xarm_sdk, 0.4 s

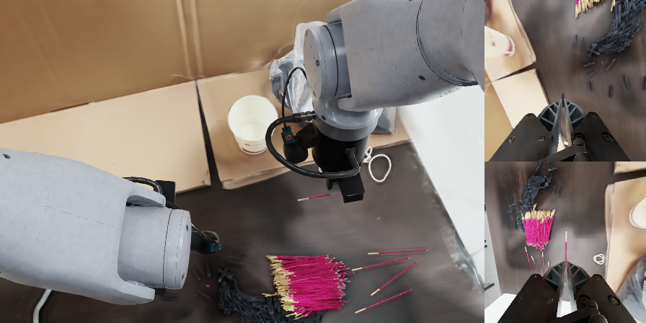R 370 -165 98, -21 0 -98, 98 3 -21, 1. L 355 77 70, 36 -4 -93, -91 22 -36, 4. Camera 100 7 845, 41 -6 -91, -16 -99 0
right.set_servo_cartesian([370.5, -164.9, 98.4, -167.7, -0.2, 91.5])
right.set_gripper_position(6)
left.set_servo_cartesian([354.8, 77.3, 69.9, -159.1, 2.6, -102.9])
left.set_gripper_position(38)

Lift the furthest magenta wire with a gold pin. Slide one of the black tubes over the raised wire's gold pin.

right.set_servo_cartesian([381.6, -108.0, 97.6, -163.1, -0.1, 89.8])
right.set_gripper_position(0)
left.set_servo_cartesian([359.2, 58.2, 84.8, -150.5, 1.9, -98.1])
left.set_gripper_position(0)
